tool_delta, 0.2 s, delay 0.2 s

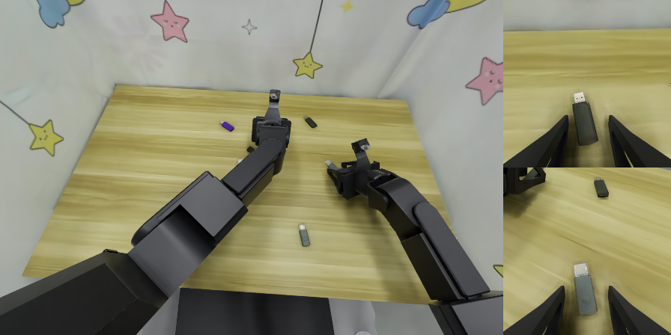R 242 534 290, -31 64 70, 92 1 40, 44. L 64 534 441, 7 65 76, 100 0 -9, 42. Base. Camera 547, 1 88 48, 100 -1 0

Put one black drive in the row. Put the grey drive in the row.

R500500500500500500456 L500499500500500500458 B500500500
